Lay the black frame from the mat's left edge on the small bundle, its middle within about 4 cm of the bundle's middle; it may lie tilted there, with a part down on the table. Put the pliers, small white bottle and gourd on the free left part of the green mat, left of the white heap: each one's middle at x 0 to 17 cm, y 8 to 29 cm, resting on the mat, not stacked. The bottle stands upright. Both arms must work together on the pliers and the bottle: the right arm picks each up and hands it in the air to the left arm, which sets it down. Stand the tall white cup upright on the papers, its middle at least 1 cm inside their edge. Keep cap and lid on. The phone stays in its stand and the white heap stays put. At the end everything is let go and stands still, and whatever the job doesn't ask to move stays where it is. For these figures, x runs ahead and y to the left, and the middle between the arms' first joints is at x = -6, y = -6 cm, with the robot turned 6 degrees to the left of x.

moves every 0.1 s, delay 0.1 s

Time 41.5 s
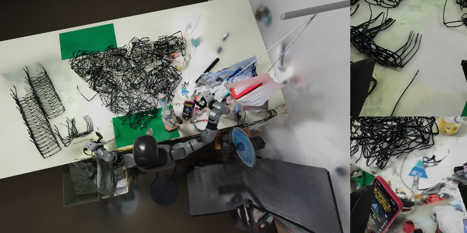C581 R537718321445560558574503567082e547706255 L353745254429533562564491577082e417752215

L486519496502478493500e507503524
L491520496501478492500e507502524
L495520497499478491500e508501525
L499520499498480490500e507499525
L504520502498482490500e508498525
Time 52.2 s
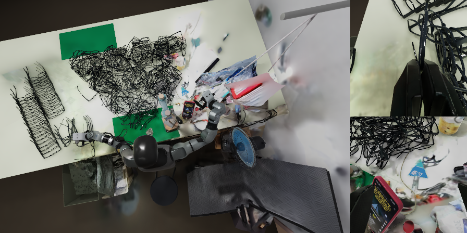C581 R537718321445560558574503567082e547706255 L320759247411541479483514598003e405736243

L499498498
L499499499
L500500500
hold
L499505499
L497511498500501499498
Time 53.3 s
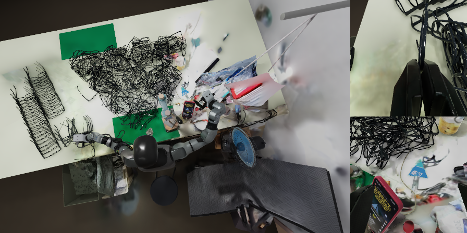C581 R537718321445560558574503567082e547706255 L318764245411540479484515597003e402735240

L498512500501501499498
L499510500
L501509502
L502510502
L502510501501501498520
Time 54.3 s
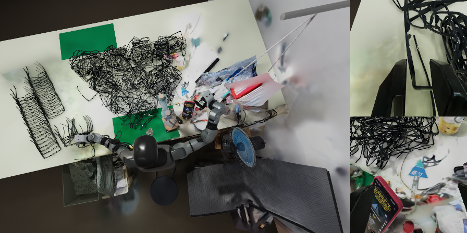C581 R537718321445560558574503567082e547706255 L317767244410540481486515598021e400733238

L501503501
L504496501501500500515
L507491502501500500515
L508482499500499502508
L507480499
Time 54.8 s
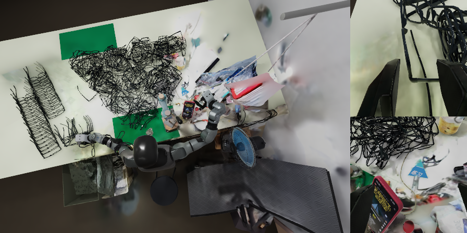C581 R537718321445560558574503567082e547706255 L319767245411542482487514598034e403736239

L509482500
L508483500
L506488500
L502493499
L501497500
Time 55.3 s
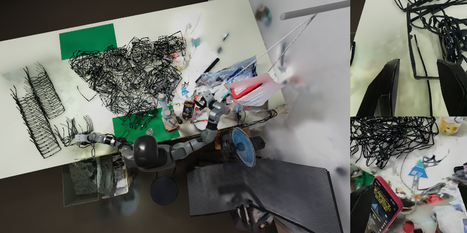C581 R537718321445560558574503567082e547706255 L322762245411542481485513598035e407740241

L500498501
L500498501
hold
hold
hold
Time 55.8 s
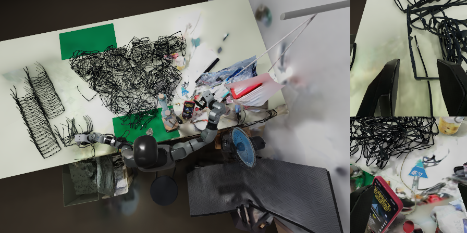C581 R537718321445560558574503567082e547706255 L323761245411541481486514598035e407740241

hold
hold
L499502499502499499493
L498504499503499498493
L497506498504499498495
L496505497504499499500
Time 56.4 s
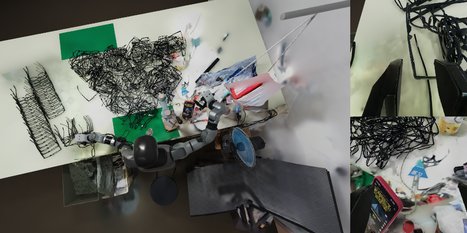C581 R537718321445560558574503567082e547706255 L322762245411542481486514598029e407739242

L497505498505499499500
L497505498504499499500
L497504498504499499500
L497503498503499499500
L498503498503499499500
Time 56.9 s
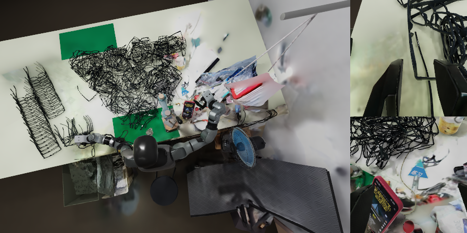C581 R537718321445560558574503567082e547706255 L321764244412544482485510598028e406739241

L498503498504499499500
L497503498504499499500
L497502498504499499500
L497503498504499499500
L498503498504499499500
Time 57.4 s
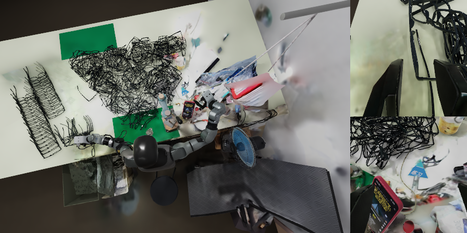C581 R537718321445560558574503567082e547706255 L321765244413546483484508598028e405738240

L497503498504499500500
L497503498503499500500
L497503498503498499500
L498502498503498499500
hold
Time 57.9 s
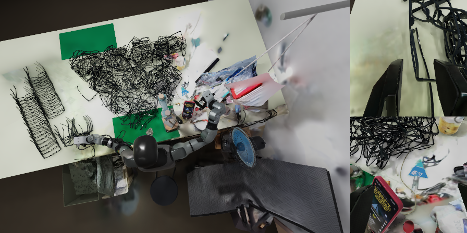C581 R537718321445560558574503567082e547706255 L320766244414548484484505599028e404737240

hold
hold
hold
hold
hold
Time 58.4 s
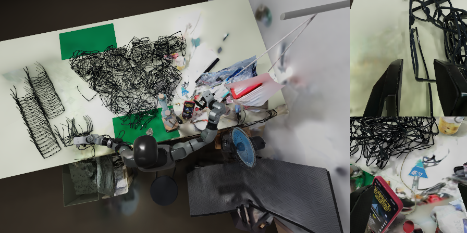C581 R537718321445560558574503567082e547706255 L320767244414548484483503599028e403737240

hold
hold
L499502499
L498504499
L497508499
L496511499
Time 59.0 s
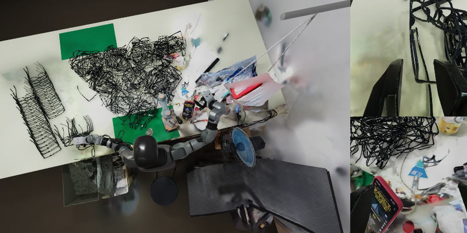C581 R537718321445560558574503567082e547706255 L319767243414548484483502598028e402736239

L497511499
L499510500
L501506500499501499472
L501503499499501500472
L500501499500500500485
